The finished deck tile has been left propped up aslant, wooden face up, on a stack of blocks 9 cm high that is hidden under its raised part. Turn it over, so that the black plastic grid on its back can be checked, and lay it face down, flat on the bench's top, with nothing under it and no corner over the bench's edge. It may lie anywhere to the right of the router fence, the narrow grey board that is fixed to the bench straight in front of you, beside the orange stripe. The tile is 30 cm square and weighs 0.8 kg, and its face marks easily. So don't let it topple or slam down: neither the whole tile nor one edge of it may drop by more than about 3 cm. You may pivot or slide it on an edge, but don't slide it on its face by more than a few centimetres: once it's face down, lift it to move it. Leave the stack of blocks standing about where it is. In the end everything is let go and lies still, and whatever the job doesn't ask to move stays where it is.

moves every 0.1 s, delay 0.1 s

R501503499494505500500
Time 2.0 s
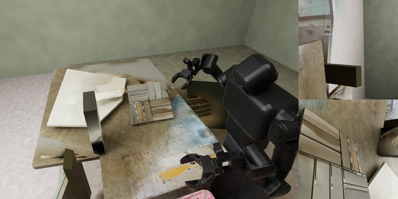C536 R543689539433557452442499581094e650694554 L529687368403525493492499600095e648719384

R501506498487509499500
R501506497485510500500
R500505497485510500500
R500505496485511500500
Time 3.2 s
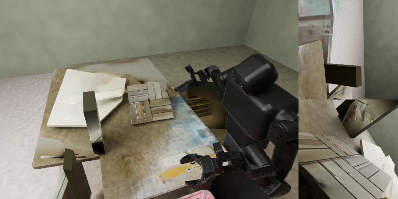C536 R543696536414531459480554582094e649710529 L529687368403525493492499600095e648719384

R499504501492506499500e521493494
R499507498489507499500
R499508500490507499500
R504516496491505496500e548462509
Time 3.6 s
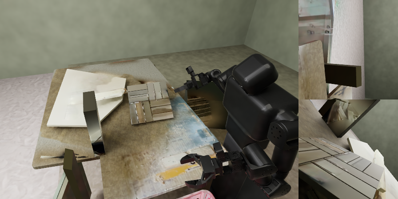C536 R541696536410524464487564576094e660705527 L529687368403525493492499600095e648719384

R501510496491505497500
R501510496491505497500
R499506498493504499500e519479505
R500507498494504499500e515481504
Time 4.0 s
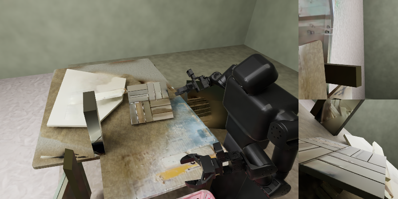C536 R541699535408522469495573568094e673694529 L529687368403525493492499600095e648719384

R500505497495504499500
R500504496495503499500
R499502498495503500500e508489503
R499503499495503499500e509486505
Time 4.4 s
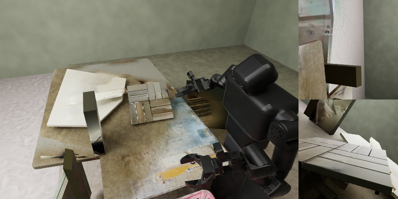C536 R540700535406521472499578562094e677690529 L529687368403525493492499600095e648719384

R500504496495503499500
R500502497497502500500
R499501498497502500500e506486510
R498501500497502500500e507482514
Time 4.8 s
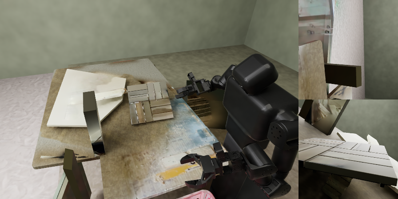C536 R540701535405519475502582557094e679687530 L529687368403525493492499600095e648719384

R501505496496501499500
R499503497495503499500
R499503499495504499500e504489507
R498501498496503500500e505484512
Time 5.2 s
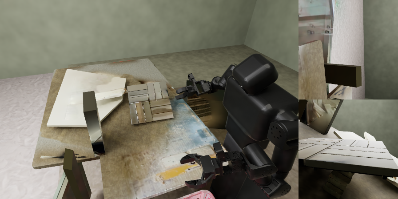C536 R540702535404519478505585553094e681683532 L529687368403525493492499600095e648719384

R500505496496502499500
R500502497497501500500
Re501491508
Re501490510
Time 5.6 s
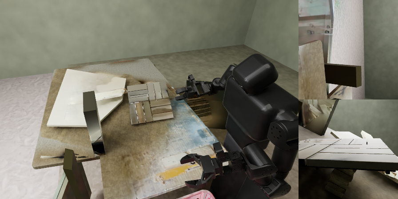C536 R539703534404518480506587549094e682680534 L529687368403525493492499600095e648719384

R501501498
hold
hold
hold
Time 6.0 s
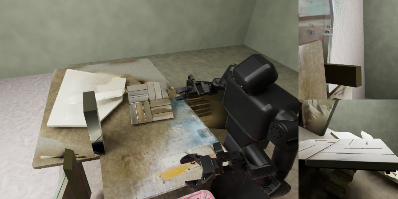C536 R539703534404518479506587548094e682678536 L529687368403525493492499600095e648719384

hold
hold
hold
hold
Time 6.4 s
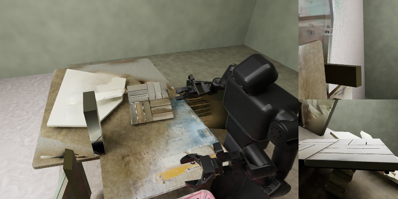C536 R539703534404518480506587549094e682678537 L529687368403525493492499600095e648719384

hold
R496505501500500500464
R493510503500500500464
R493510504500500500469e494494518
R493509504500500501485e493490523
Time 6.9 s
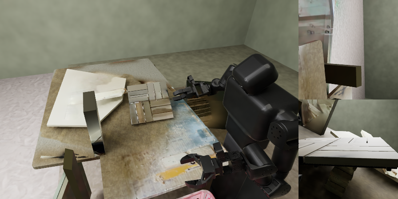C536 R537704534404518480506587548067e680679538 L529687368403525493492499600095e648719384

R493513502499499501500
R494512502
R492508503499500503500e490501513
R489507502499499506500e488503515
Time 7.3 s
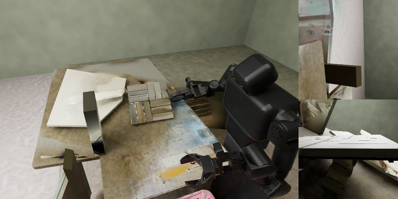C536 R534708535403515479503588547059e677678544 L529687368403525493492499600095e648719384

R492510501500499504500
R490506500499499504500
R487503499499499506500
R489503500499499505500e488506509
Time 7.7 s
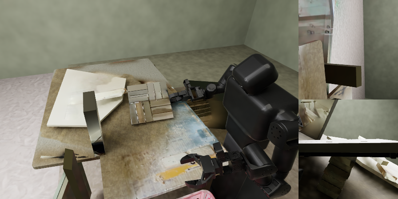C536 R530709535403507477495589546059e672681548 L529687368403525493492499600095e648719384

R489502500499499503500e488504511
R487503498500499502500
R489501499
R489500498500500502500
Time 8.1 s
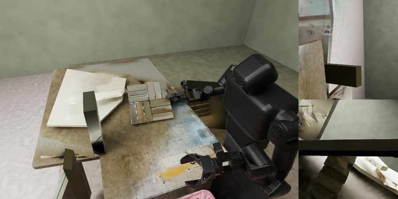C536 R525710534403502475490589545059e667684550 L529687368403525493492499600095e648719384

R487501499
R489501499
R494501500500500500460
R498501501500500500460
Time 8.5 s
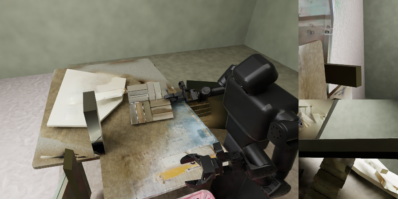C536 R521710533403500475488589545054e664687551 L529687368403525493492499600095e648719384

R500502501500500500460
R500501501500500500469
R500501501500500500481
R500501501500501500481
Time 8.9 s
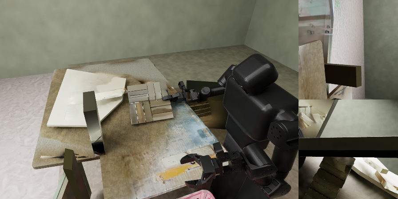C536 R521710533403500475488589545020e664687551 L529687368403525493492499600095e648719384

R500501501500501500481
R500497499504500501490
R501492497507500501490
R502484492511500503490
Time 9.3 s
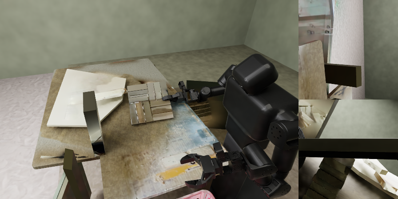C536 R521709533403500475488587547020e664687551 L529687368403525493492499600095e648719384

R502479490515500504490
R503479488516500504490
R503480487516500505490
R504482487515500505490
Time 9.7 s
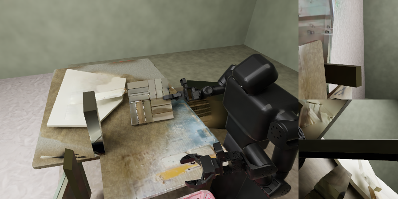C536 R522703528403501475484574565020e666685551 L529687368403525493492499600095e648719384

R504483486515501505490
R502489492509501503490
R500495499
R500496501
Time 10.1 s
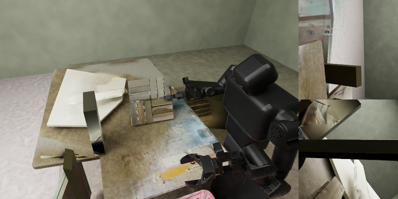C536 R523699524403501475480562576020e667684550 L529687368403525493492499600095e648719384

R500496501
R500496501
R500496501
R500497501
R500497501
R501493496505500502490
R502490489511500503490
R503491486511500503490
R503493486510499503490
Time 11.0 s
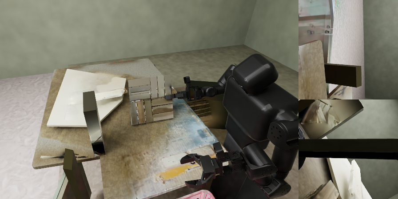C536 R524696522403500475479552583020e668684550 L529687368403525493492499600095e648719384

R503494486510499503490
R503496489507500502490
R502496489507500501490
R502495487509500502490e498497505
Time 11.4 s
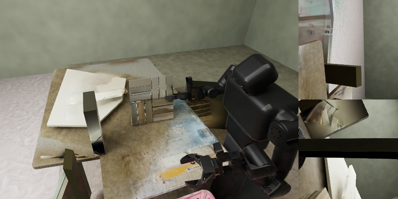C536 R525693517403500475477540589020e668684550 L529687368403525493492499600095e648719384

R503495485510500503490
R502498489506499501490
R500497489507499501490
R500497486512500503490
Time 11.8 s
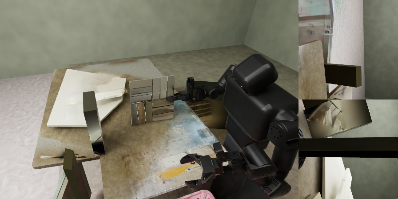C536 R526692513403500476476527593020e667683552 L529687368403525493492499600095e648719384

R500498486511500503490
R498498486511500502490
R496499485513500502490
R497500488510500502490
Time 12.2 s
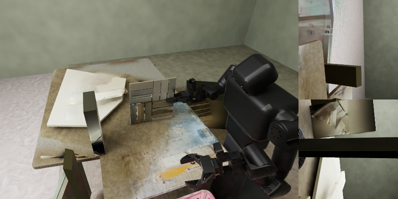C536 R525690508403500476476508597020e665684553 L529687368403525493492499600095e648719384

R497500488511500502490
R495500486514500503490
R496500488510500502490
R495501489510500502490
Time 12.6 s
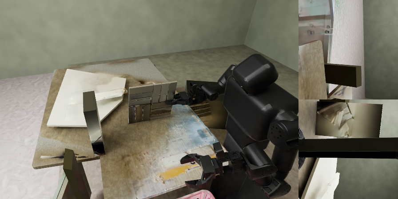C536 R524690504403500477477490597020e660685556 L529687368403525493492499600095e648719384

R493502488513500503490
R494502490510500502490
R493501490510500501490
R491501489513500501490
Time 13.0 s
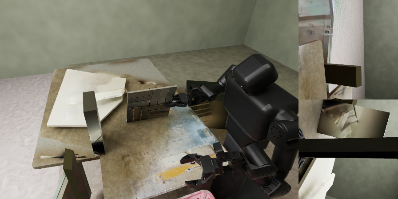C536 R521691500403501477478473594020e654686559 L529687368403525493492499600095e648719384

R492500490511500501490
R492500490511500501490
R491500489513500501490
R491499490511500501490
